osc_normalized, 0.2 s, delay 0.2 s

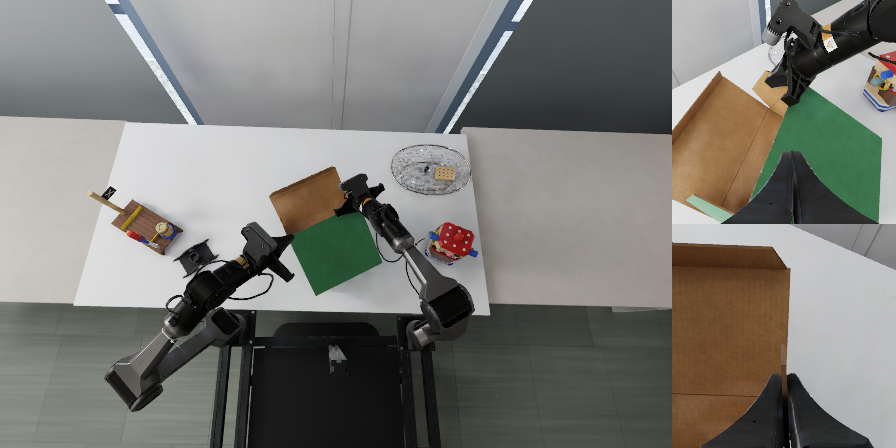R 412 -59 215, 63 34 -69, 53 -84 7, 2. L 206 102 370, 63 -60 -49, -69 -72 0, 0. Camera 0 0 1108, 32 -2 -95, 3 -100 3

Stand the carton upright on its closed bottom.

[0.026, -0.012, 0.045, 0.084, -0.145, -0.008, 1.00, 0.003, 0.001, 0.000, 0.005, 0.008, -0.004, 1.00]
